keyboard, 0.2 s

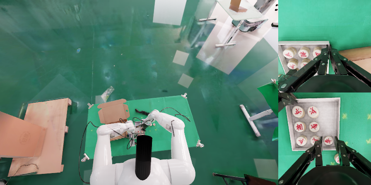R 4 1412 332, -25 97 -2, -6 0 100, 31. L -92 1423 238, 0 100 -3, -100 -1 -7, 2. Camera 1442, -2 88 48, 100 2 0

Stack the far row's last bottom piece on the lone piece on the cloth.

R> f6 x1 L> x2
